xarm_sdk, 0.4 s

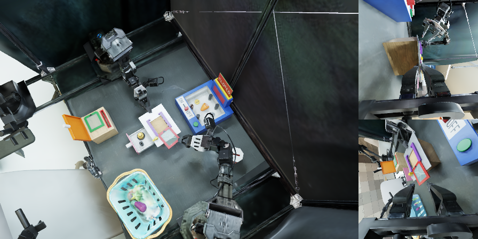R 100 -110 147, -48 66 -58, 54 -30 -79, 32. L 44 97 95, 8 -100 0, 0 0 100, 4. Camera -33 -301 1193, 15 26 -95, 86 -50 0
right.set_servo_cartesian([100.3, -110.2, 147.3, -126.5, -12.1, 45.1])
right.set_gripper_position(446)
left.set_servo_cartesian([43.5, 97.4, 94.5, 90.0, 0.0, 4.3])
left.set_gripper_position(55)

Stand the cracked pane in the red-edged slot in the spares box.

right.set_servo_cartesian([109.0, -130.9, 127.9, -111.5, -5.8, 32.1])
right.set_gripper_position(450)
left.set_servo_cartesian([43.6, 97.4, 94.8, 89.9, 0.0, 4.3])
left.set_gripper_position(0)
